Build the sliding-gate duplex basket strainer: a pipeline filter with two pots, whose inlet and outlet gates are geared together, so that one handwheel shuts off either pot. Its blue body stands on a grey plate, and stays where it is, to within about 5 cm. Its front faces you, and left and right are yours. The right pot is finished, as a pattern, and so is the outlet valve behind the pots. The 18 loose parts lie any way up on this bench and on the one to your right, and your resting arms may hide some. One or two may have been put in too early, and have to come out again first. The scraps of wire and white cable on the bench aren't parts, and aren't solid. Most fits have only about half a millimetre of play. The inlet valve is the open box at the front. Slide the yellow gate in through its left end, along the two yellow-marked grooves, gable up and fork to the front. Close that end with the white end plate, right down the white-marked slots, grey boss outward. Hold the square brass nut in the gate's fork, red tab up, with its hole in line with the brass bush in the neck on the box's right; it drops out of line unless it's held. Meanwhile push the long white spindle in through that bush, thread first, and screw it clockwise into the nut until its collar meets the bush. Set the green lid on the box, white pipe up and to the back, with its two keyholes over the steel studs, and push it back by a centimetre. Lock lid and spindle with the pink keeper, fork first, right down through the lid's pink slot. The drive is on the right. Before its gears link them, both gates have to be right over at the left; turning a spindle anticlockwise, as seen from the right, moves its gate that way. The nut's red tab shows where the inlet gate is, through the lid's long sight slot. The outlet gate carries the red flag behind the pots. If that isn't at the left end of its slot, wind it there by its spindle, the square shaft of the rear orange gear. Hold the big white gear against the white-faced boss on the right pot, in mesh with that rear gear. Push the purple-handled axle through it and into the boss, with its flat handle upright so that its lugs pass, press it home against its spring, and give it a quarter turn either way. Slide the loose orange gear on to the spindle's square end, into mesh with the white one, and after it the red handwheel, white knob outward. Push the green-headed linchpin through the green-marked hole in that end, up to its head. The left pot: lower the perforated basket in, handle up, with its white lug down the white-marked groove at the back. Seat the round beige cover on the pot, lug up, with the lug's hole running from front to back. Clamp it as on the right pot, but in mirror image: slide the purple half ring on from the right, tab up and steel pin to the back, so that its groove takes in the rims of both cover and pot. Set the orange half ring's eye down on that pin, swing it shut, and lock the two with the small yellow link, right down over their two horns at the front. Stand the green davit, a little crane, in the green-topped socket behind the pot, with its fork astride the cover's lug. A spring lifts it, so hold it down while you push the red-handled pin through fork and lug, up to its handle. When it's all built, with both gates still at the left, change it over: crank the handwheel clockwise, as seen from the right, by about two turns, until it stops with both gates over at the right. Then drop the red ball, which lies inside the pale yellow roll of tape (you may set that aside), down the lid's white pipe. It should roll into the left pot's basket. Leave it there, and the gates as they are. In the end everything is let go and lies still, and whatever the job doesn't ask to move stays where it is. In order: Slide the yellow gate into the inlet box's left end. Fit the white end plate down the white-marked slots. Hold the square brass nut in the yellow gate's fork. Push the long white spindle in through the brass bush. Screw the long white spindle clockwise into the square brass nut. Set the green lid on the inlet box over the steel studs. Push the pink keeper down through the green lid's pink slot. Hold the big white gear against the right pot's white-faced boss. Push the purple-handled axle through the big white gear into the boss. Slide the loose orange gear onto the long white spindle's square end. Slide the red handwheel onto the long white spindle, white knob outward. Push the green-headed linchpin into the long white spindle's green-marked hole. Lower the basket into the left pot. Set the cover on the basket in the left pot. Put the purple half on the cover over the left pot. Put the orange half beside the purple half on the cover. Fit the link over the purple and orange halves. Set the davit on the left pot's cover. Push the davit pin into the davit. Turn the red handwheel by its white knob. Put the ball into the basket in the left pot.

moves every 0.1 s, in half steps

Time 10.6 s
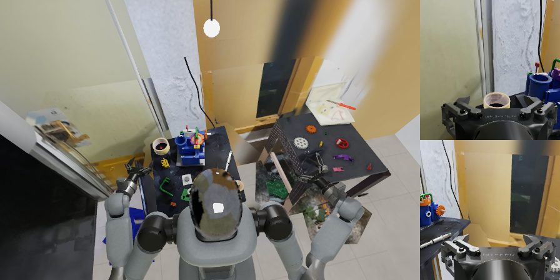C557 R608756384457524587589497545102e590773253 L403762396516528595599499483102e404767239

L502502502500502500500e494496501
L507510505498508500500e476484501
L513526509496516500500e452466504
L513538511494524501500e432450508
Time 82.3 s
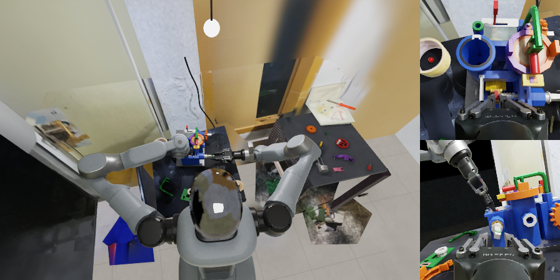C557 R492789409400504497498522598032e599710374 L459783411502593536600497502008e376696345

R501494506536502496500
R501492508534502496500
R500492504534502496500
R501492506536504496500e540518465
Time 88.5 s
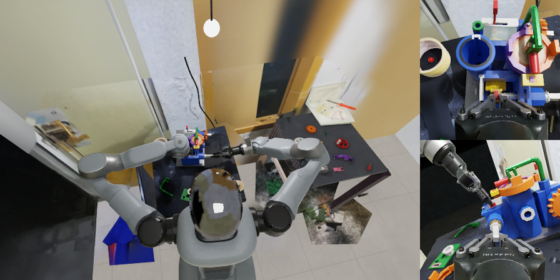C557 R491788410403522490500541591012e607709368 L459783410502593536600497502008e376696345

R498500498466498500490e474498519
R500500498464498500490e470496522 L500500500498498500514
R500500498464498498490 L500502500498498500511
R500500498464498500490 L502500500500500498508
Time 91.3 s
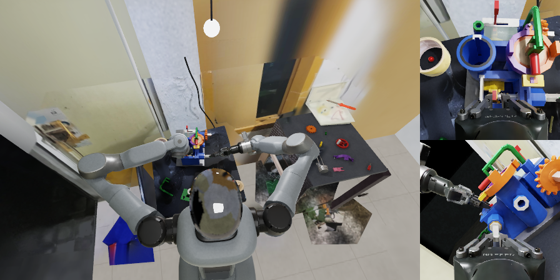C557 R489788409403517482500573569012e597709375 L459783411503593536600496503017e376696345

R496500498
R494500499
R494500499
R494500499
R500500500
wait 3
R500500500486500500490
R500500500474500499490
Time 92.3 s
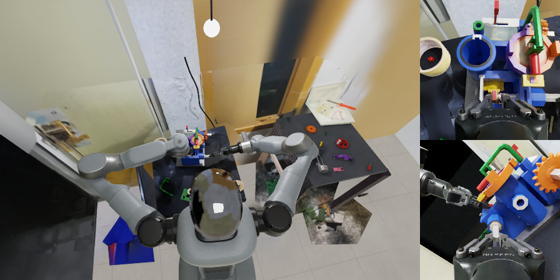C557 R489788409403516481500577563012e596709375 L459783411503593536600496503017e376696345

R500500500470500499490
R500500500470500501490
R500500500470500501490
R500500500470500499490
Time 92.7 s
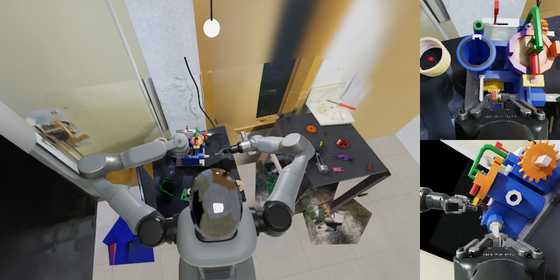C557 R489788409403511478500590544012e594712377 L459783411503593536600496503017e376696345

R500500500482500500490
hold
hold
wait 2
R500500500500500500515
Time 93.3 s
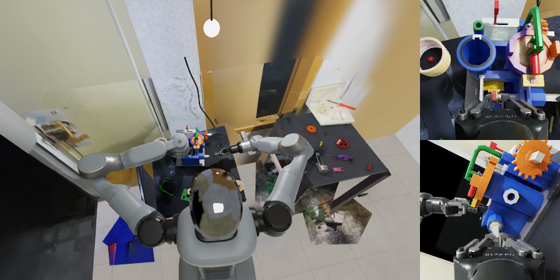C557 R489788409403510477500592540013e593713377 L459783411503593536600496503017e376696345

R500500500500500500515
R500500500500500500512
R502504502
R502504502
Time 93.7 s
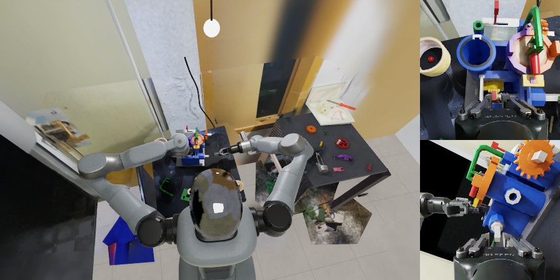C557 R489788409403509477499592539025e593713377 L459783411503593536600496503017e376696345

R502506502
R502506502
R519504508 L500486496
R538502512 L499472490
R567478522 L497450488
R586450528 L498438482
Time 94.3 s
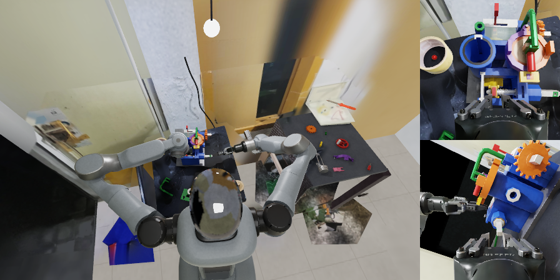C557 R497784410403508476498592538025e597711375 L458777407503594535600496503017e375694343

R569432518502502504500 L499458492
R542436497501502510500 L500484500e502480496
R526444485499502510500e545490469 Le502482498
R519464492501502506500e537498474
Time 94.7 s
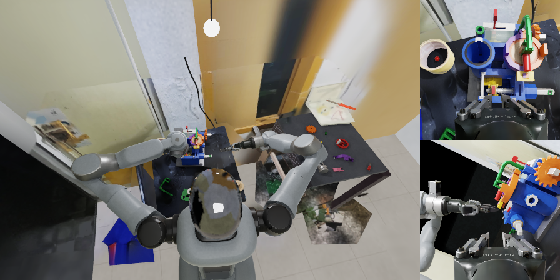C557 R506772409403502476493592538025e604706370 L458774407503593536600496503017e375690342

R518468496501502506500
R519472490501500506500
R521476494
R518482496500502502500
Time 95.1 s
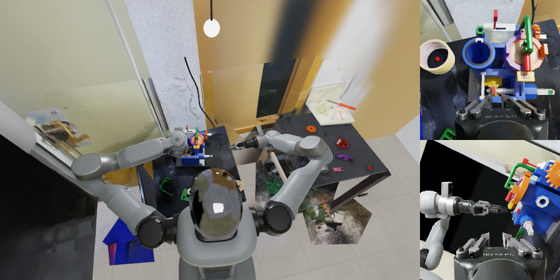C557 R508766407403499476489592538025e608705367 L458774407503593536600496503017e375690342

R516484496e522502481
R514490496500502502500e520506484
R510492499
R508496497
